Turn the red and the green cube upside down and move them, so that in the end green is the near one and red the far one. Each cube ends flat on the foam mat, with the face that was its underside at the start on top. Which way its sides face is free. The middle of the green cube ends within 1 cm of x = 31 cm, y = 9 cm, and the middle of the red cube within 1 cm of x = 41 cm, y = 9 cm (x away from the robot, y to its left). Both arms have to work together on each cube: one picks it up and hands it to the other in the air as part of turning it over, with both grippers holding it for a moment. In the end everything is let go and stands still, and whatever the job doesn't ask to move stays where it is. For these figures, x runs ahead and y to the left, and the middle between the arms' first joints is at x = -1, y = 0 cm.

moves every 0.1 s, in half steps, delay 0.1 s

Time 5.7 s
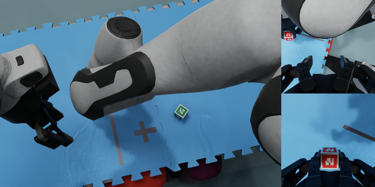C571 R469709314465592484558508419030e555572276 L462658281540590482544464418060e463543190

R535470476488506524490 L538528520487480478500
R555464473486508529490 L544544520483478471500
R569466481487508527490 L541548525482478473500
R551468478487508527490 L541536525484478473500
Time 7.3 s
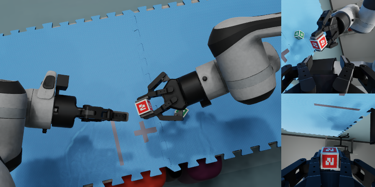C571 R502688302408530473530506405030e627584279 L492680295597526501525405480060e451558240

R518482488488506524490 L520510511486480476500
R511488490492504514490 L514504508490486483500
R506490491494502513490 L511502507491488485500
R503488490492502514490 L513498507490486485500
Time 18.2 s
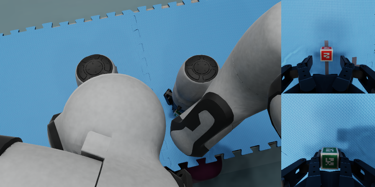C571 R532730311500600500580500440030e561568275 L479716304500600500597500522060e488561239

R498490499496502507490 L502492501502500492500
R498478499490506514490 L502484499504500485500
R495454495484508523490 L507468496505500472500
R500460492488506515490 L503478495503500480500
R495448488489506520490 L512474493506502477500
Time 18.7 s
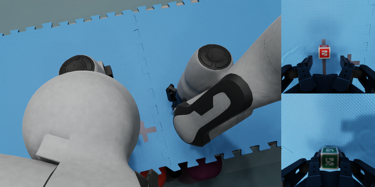C571 R532724312488599493576505436030e574565276 L480710304514599502596486523060e481557237

R483446479483508525490 L521472489507502473500
R482430483479512532490 L523460485510500463500
R491432485479512532490 L518460488508500463500
R474442474479510532490 L521468489507500465500
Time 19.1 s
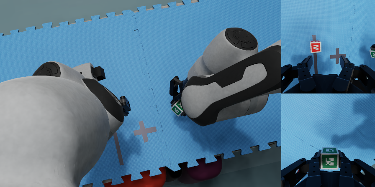C571 R528712310468593483569511428030e593563274 L484704301535593507591464521060e473553232

R465450470480510530490 L525470490509500465500
R473452478480510530490 L521468489509500465500
R477456479480510530490 L520468489509500465500
R473460476480510530490 L519470492509500465500
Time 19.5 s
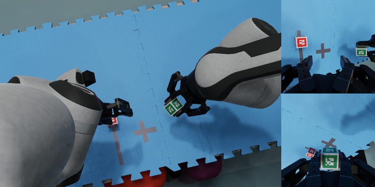C571 R521702306446580474560514421030e611566273 L488697299557581512579442519060e467550228

R473464476480510528490 L519472497509500465500
R471466476480510528490 L518474494509500465500
R475468477482510530490 L515476498509500465500
R477470479482512530490 L515480498509500465500
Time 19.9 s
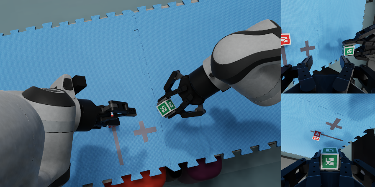C571 R515695304428562469549514414030e626576273 L493691297576563516562423515060e463551229

R478472480480512530490 L515480500509500465500
R478474480480510528490 L514480504509500465500
R480476480482510528490 L514480504509500467500
R484478483482510528490 L511484505509498467500
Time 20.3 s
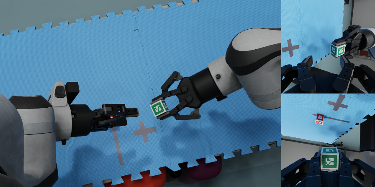C571 R510689301414541470538511408030e639590272 L496686296589542519540409510060e460554235

R486480484480510530490 L511484505511498466500
R488480484480510530490 L509486506511498466500
R489482489482510530490 L506488508509500465500
R489482487482510530490 L508488508509500465500
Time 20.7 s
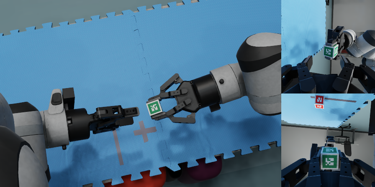C571 R507684300405516474527505404030e648606270 L498683296596517521517401505060e456560243

R492486490485508525490 L506490508508500471500
R492488490489506520490 L503492505506498477500
R496492491494502509490 L502494507505500489500
R498496491 L500498506
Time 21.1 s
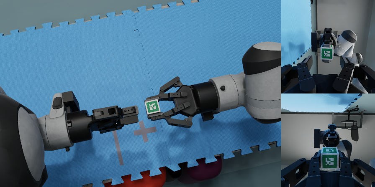C571 R505682300402499479521500402030e653617268 L499681296598500521500400501060e452566250

R501500490 L498500506
R501498490
R501498490
R500498494
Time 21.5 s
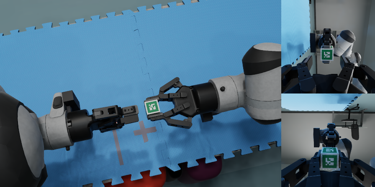C571 R506682299402500479521500402030e653618267 L499681297598500521500400501060e452567251

hold
hold
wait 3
L515500504
L528498510500498500500
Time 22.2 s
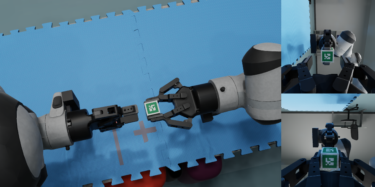C571 R506681299402500478522500402030e653617267 L500681297598500521500400500060e452567251

L537498510
L531498506
L522498504
L515500504
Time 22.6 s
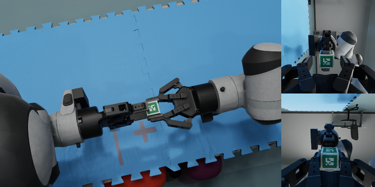C571 R506681299402500478522500402030e653617268 L506681299598500522500400500060e454566251

L514500504
L514500504500498500492
L514500502501498498492
L515500500500500500495
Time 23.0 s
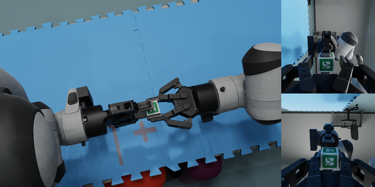C571 R506681299402500478522500402030e653617268 L509681300597500523500400500052e455566251

L510500501500500500460
L506500502500500500460
L502500501500500500460
L500500500500500500460
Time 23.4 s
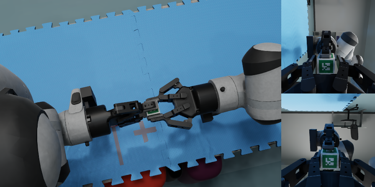C571 R506681299402500478522500402030e653617267 L510681300597500523500400500035e456566251

L500500500500500500465
L502500501500500500470
L502500501500500500470
L502498501500500500470
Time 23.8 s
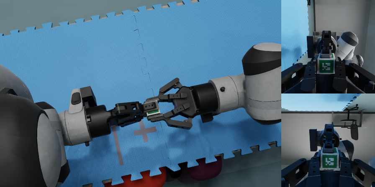C571 R506681299402500478522500402030e653617267 L510681300597500523500400500031e456566251

R500498500 L500496500
R502498501500500500530
R504498499500500500530
R506500500500500500530
R506498502500500500521
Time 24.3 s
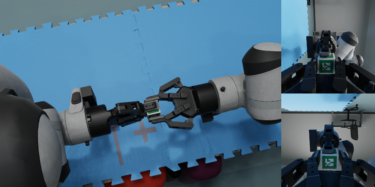C571 R506681299402500478522500402048e653616267 L510680300597500523500400500031e456566250

R515498504500500500512 L489502495498500508490
R527498507 L479504494495500517490
R553498512 L459510483492502529490
R568498516 L447516474491502535490
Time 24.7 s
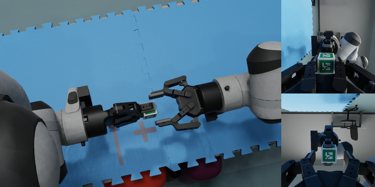C571 R511681300402501478522500402060e654613264 L506681299597512522511401503031e457562246

R569498514 L445530465492500537490
R559498513 L456534463492500537490
R543500509 L468540465490502537490
R537502508 L471542470490502537490
